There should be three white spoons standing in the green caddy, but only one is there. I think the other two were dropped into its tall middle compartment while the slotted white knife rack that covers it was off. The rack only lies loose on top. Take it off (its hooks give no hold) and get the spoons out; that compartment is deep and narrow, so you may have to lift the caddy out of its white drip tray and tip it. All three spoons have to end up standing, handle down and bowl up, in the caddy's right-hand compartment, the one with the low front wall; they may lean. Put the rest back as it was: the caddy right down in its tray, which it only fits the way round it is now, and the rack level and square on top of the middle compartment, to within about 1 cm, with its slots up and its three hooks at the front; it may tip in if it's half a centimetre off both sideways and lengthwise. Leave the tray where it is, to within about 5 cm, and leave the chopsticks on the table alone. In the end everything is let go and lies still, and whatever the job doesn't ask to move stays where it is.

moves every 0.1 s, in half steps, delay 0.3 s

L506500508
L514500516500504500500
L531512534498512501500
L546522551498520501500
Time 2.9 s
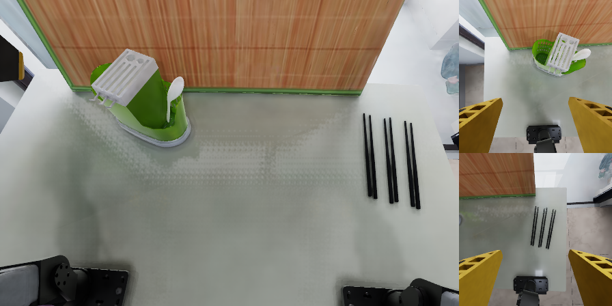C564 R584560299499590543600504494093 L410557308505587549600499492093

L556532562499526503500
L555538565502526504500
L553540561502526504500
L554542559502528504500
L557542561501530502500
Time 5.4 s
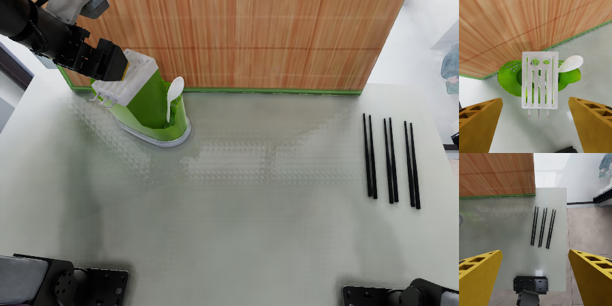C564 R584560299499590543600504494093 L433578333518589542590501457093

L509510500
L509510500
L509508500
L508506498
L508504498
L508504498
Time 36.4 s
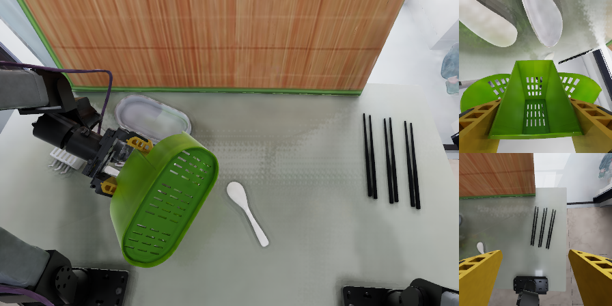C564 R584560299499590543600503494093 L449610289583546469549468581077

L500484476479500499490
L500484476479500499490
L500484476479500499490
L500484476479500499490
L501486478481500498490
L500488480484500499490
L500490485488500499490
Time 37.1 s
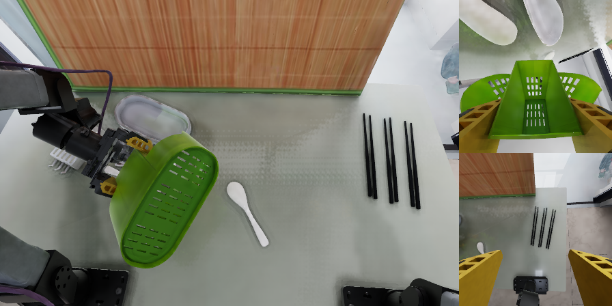C564 R584560299499590543600503494093 L449610289583545468549468581077

L501492488491500500490
L499494489493500499490
L500494491493500499490
L500494491493500499490
L500494491493500499490
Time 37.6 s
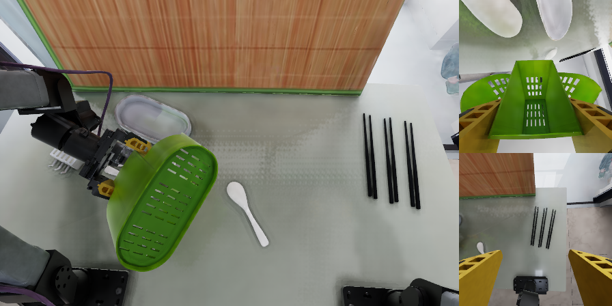C564 R584560299499590543600503494093 L449608287583543466548472583077

L500486491495502504490
L498476492497502508490
L497456495505508520490
L496436497510514531490
L494434496519520542490
L493444490519524546490
L487462486515522551490
L481474491516522552490
L476478500521520554490
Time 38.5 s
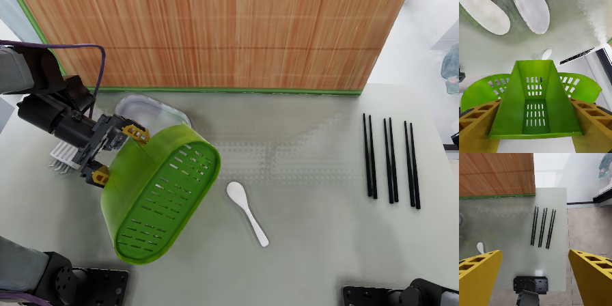C564 R584560299499590543600503494093 L450601291577555468555468577077

L473478508525520554490
L471482514529520553490
L471486518533520551490
L469488523537518551490
L469486528542518551490
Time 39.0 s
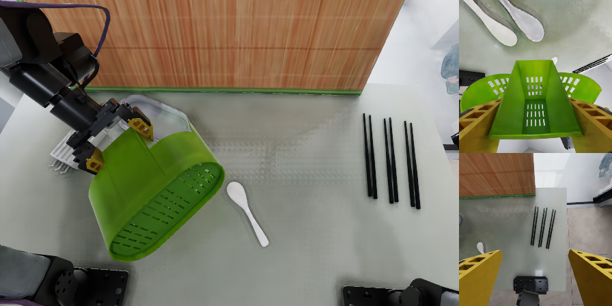C564 R584560299499590543600503494093 L449597294555577467573474563077

L468478539548518551490
L467472548553518548490
L469462556557518546490
L469454561561518545490
L471444565565518540490
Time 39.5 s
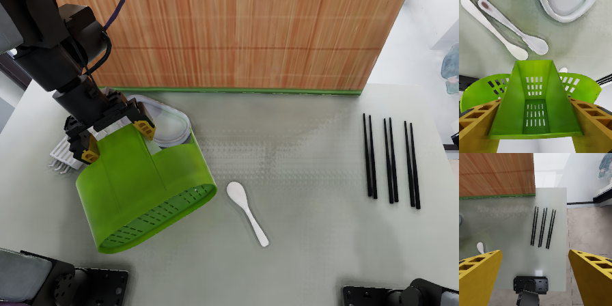C564 R584560299499590543600503494093 L446595296530592474586486549077

L470436567568518537490
L471432571572520531490
L473428574574522527490
L475428578577526524490
L476424582580528520490
